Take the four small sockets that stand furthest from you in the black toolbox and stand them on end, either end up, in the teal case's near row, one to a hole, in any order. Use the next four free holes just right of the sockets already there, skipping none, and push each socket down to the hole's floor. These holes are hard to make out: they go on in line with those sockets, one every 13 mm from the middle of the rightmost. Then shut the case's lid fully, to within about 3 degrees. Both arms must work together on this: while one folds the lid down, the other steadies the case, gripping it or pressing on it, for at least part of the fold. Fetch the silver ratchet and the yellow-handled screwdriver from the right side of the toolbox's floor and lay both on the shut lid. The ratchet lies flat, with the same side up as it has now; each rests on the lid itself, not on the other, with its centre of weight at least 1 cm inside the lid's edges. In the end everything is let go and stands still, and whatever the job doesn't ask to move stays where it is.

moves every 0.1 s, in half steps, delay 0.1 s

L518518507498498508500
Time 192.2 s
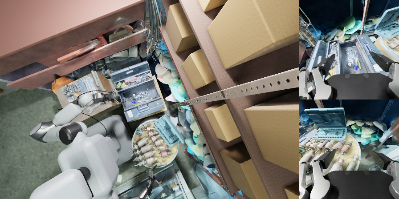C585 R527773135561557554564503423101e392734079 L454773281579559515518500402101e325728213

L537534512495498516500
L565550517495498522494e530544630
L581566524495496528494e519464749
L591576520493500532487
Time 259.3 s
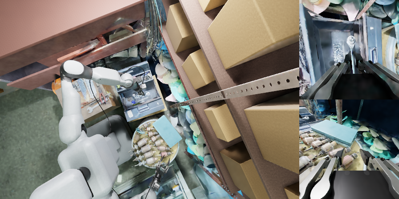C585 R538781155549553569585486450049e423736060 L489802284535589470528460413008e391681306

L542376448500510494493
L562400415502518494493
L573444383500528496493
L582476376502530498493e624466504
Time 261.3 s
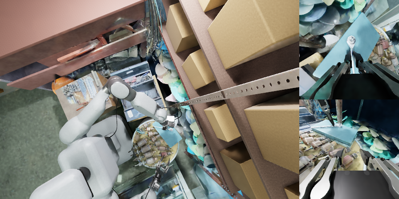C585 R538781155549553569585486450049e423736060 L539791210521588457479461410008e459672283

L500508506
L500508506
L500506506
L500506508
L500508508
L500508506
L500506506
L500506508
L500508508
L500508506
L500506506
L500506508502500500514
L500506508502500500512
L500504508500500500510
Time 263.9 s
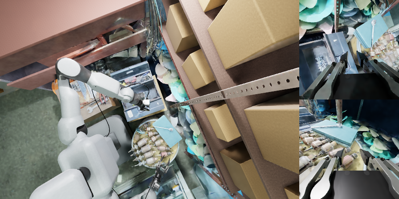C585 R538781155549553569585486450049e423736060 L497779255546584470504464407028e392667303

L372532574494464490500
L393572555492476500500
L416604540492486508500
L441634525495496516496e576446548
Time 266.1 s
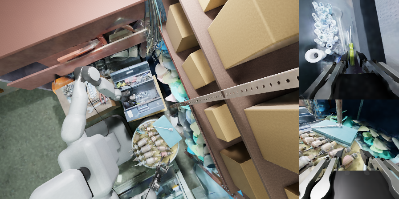C585 R538781155549553569585486450049e423736060 L468846266546585475524461411024e406698306

L506516496
L504512498
L502510498
L502508498500500500477
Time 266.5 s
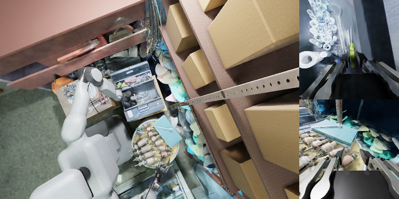C585 R538781155549553569585486450049e423736060 L469849265546585475524461411024e408700305

L500506498500500500477
L500504500500500500484
L498504500500500500484
L496486502500500500484
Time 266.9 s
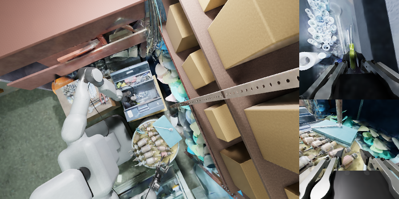C585 R538781155549553569585486450049e423736060 L470849265546585475524460411017e407699305

L492468506
L488452509e448466510
L486448507e438464507
L490448508
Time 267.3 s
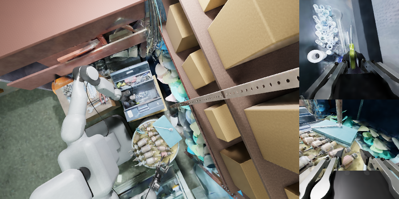C585 R538781155549553569585486450049e423736060 L467841267546585475524461411017e401695306

L494452508500498498490
L494472506
L496492498
L496500498
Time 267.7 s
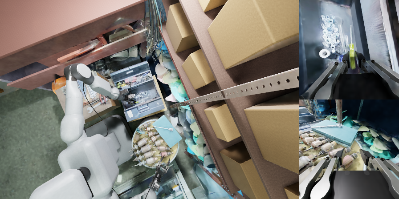C585 R538781155549553569585486450049e423736060 L467835268547585475524461411017e394690307

hold
hold
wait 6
L492468508
L483438513500498500490
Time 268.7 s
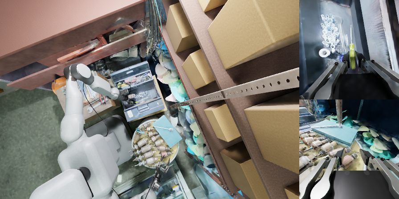C585 R538781155549553569585486450049e423736060 L465833268546585475524461411017e388688305

L487396515
L492366510500496498490
L510344504498496496490e317496427
L520336497498498494490
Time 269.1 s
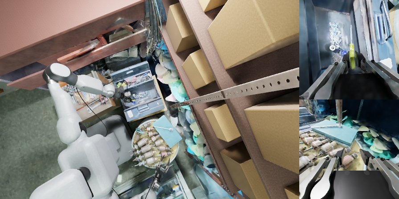C585 R538781155549553569585486450049e423736060 L460810270544586475527461412017e363683298

L537338490502496492490
L547344470502496492490
L583388430500494492490
L611432405500490494490e611478573
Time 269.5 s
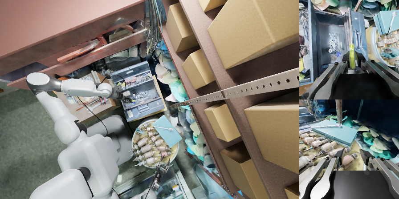C585 R538781155549553569585486450049e423736060 L467784267547585478530461413017e349685290

L614470379500494498490e672478594
L614490375500492498490
L610498371498492498490
L612498375500492498490
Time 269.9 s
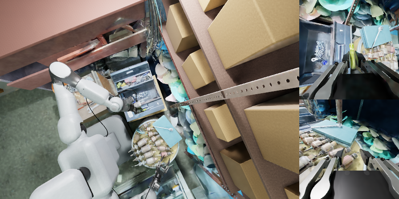C585 R538781155549553569585486450049e423736060 L494778242552584484538461416017e388684304

L616498381500490498490
L618496381500488498490e704566465
L620496383500488498490e683580440
L620496377496488498490
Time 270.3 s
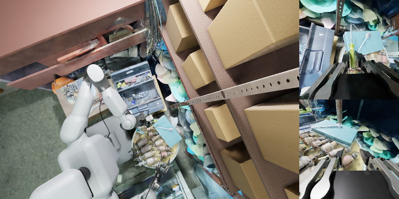C585 R538781155549553569585486450049e423736060 L517777218553584490545462419017e431692299

L622496383496486498490
L621498385498486498490e637556390
L603524403500488498490e603564395
L582550416498490498490
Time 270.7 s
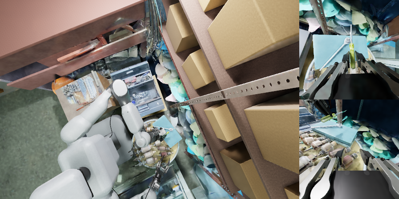C585 R538781155549553569585486450049e423736060 L540778195556583493550460423017e458703281

L551566446498494502490
L532568463
L515548487e503544474
L502528494e495534486
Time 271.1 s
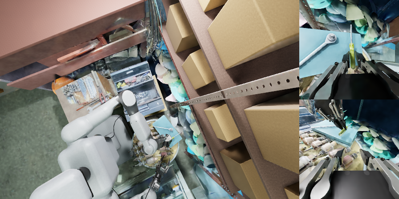C585 R538781155549553569585486450049e423736060 L548789187556583494552460425017e466711270

L500516496
L502512498
L502506496
L500504498
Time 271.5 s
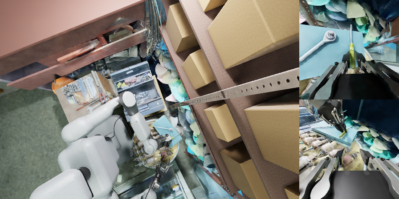C585 R538781155549553569585486450049e423736060 L548791187556583494552460425018e465714269

L498504498
L498504498
L498504498
L498504498
L498504498
L498504498
L498504498
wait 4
L498502498500500500514
L498502498500500500511
L496500498500500500509
L496496502
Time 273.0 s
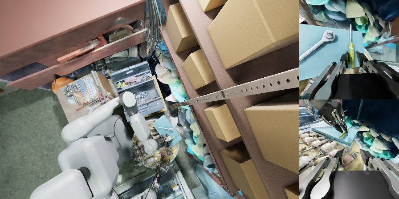C585 R538781155549553569585486450049e423736060 L548791187556583494552459425026e465714269

L480474503
L464450506
L452424508500500498520e485478531
L439414513500500498520e480472537
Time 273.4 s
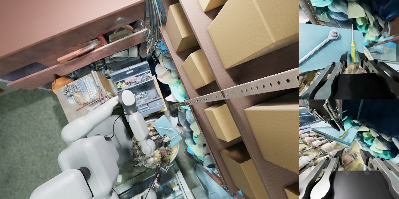C585 R538781155549553569585486450049e423736060 L541784188555583495553461425033e463711273

L441420511498500498527
L449430510498500498518
L472458505498500498511
L494482500
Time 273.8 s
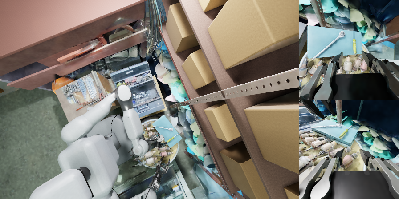C585 R538781155549553569585486450049e423736060 L531773190555583495553460425058e461707278

L502494502
L502496502
L502496502
L502496502
L502494502
L502494502
L502496500
L502496500
L502496500
L502496500
L502496500
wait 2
